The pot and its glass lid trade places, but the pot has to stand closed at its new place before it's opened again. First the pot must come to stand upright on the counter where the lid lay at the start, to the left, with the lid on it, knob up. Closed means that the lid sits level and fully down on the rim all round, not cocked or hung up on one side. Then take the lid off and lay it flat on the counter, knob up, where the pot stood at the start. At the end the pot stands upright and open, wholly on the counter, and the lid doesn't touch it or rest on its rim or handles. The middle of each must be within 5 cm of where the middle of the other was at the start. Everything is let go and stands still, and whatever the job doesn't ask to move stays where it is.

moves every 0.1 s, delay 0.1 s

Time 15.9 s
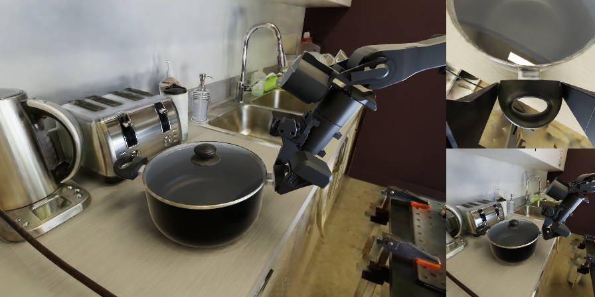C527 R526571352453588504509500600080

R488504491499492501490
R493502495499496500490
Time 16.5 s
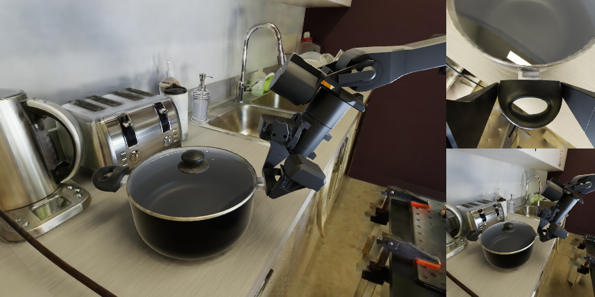C527 R522571350452588500500500600080

hold
hold
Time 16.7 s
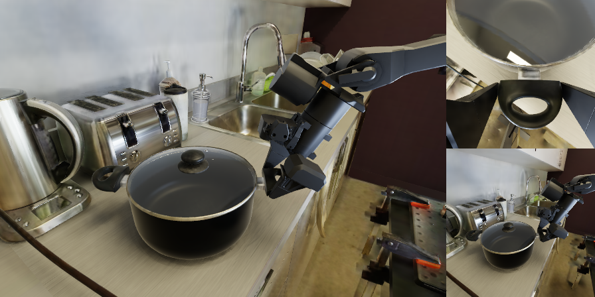C527 R522571350451587500500500600080

hold
R500500499500500500514
R500501499500500500507
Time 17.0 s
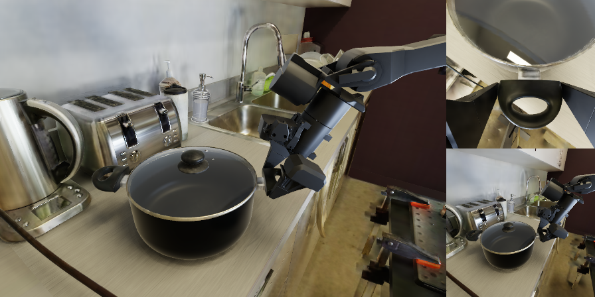C527 R522571350451587500500500600080

R500501499500499500507
hold
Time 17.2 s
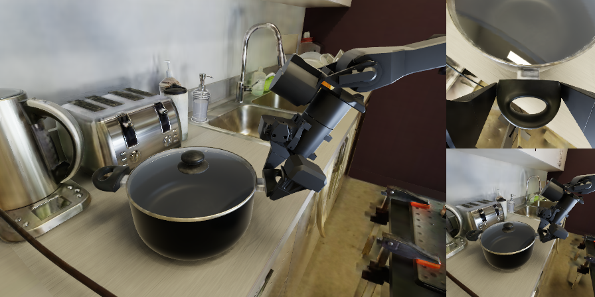C527 R522572349452588499499501600085

R500499502
R500498502
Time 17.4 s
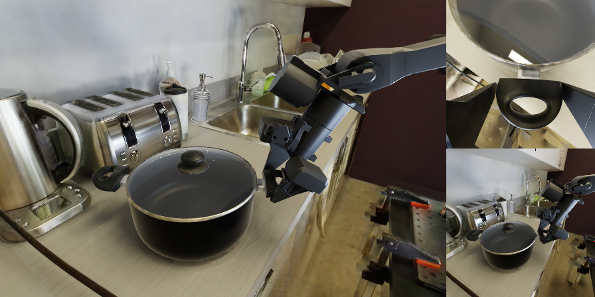C527 R522572349452588498498501600086

hold
R503489501
R508480501
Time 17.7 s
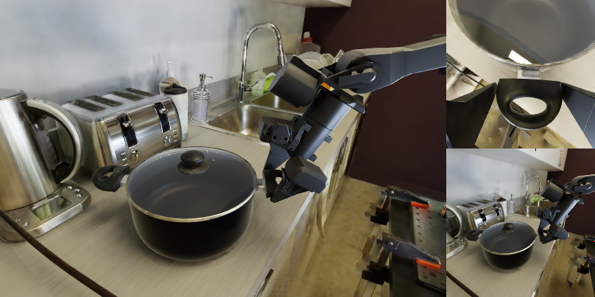C527 R522572349452588498498501600086

R501465501500502508500
R492455501501504516500
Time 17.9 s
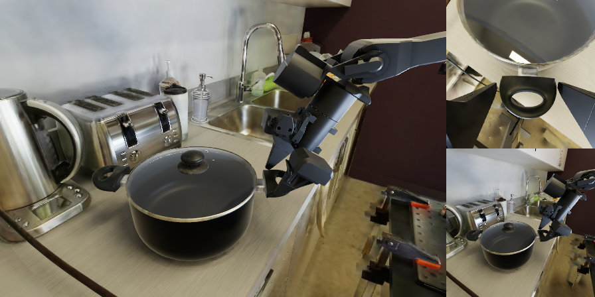C527 R523568349452588498498501600086

R475457500501505522500
R464465499500505524500
